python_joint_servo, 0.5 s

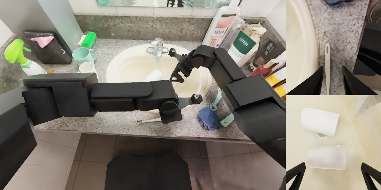R joints -37 16 23 -57 -23 51 60, 645 -142 12, 23 38 -89, 87 -48 2, 99. L joints 50 -13 -90 103 53 7 -74, 390 -80 63, -1 -28 -96, -99 -14 5, 34. Torso joints 42. Base. Camera 217 27 528, 50 0 -87, -1 -100 -1
right.servo_j([-0.648, 0.281, 0.406, -0.992, -0.394, 0.898, 1.041])
right.gripper.move(0.099)
left.servo_j([0.872, -0.234, -1.566, 1.800, 0.921, 0.129, -1.286])
left.gripper.move(0.034)
torso.move(0.042)
base.move(0.000, 0.000, 0.000)

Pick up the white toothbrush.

left.servo_j([0.908, -0.240, -1.601, 1.786, 0.928, 0.114, -1.239])
left.gripper.move(0.033)
